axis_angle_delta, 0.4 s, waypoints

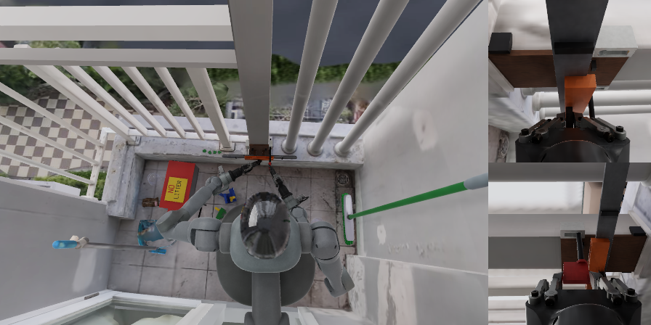R 373 -22 348, 87 50 -1, 0 -2 -100, 39. L 422 33 291, 48 -88 1, 0 1 100, 10. Camera -11 6 1834, 26 7 -96, 4 -100 -7

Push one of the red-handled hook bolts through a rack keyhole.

right position: 3.1 0.0 -0.2; rotation: -1.00 -0.03 0.04 6.8; gripper: 0.0
left position: 0.0 0.0 0.0; gripper: 0.0
